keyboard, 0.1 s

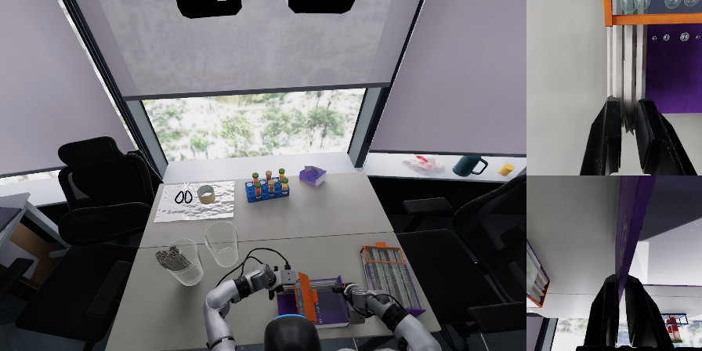R 267 939 315, -4 89 46, -100 -1 -7, 5. L 42 984 336, 40 92 2, 4 1 -100, 8. Camera 1020, -2 72 69, 100 3 0

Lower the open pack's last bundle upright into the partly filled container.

R> x5 L> a14 s3 x8
